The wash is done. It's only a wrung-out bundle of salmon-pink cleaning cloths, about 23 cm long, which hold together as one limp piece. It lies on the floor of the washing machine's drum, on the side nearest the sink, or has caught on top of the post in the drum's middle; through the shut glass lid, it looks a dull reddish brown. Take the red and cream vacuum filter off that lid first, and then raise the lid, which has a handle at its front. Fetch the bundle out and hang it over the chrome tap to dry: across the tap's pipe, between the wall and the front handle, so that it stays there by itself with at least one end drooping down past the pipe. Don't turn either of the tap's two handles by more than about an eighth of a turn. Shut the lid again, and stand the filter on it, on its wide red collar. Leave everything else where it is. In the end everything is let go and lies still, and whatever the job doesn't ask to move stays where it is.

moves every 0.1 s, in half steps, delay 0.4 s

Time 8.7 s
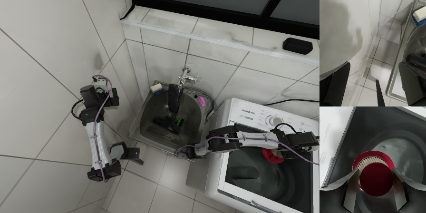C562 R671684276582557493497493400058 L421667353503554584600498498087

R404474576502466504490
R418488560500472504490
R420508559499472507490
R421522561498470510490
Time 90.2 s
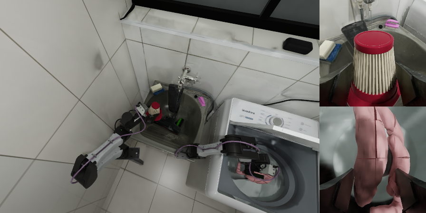C562 R654750253567562460452495412074 L488691346579502561561498421073

R492514511503496505500
R492514511503496505500
R492514511503496505500
R493506508503496505500
R496498506503496505500
R496486506503496505500
R500474504503496505500
R497460504504496503500
R496446505
R497432504
R504422503
R515422499497496490500
R528422497495496485500
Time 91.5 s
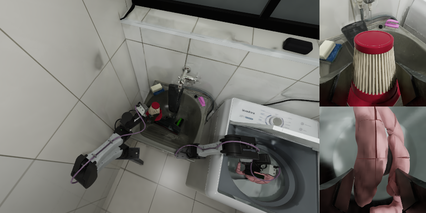C562 R653750253565565461452495412074 L488691346579502561561498421073

R537424493494496480500
R538426492494496479500
R538426492494498479500
R538426492492498479500
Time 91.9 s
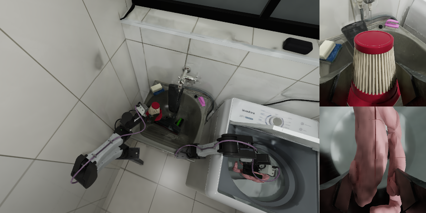C562 R648749255560571463453494412074 L488691346579502561561498421073

R537430493492498479500
R533444494494498483500
R522466495494498488500
R514484497495498494500
